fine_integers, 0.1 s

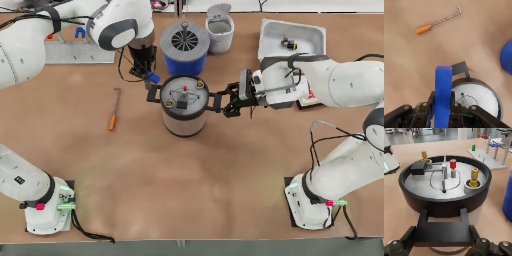R 321 -153 190, 14 84 -53, 99 -16 0, 77. L 341 111 358, 0 0 -100, 87 -48 0, 23. Camera -288 -23 1250, 42 -2 -91, -2 -100 2
32072,-15321,19042,-17519,-14903,-9762,7728,34149,11099,35827,27061,15951,29,2345

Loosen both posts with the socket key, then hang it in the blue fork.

32062,-15331,19039,-17519,-14914,-9751,3757,36751,16961,35662,26480,16883,-1,0
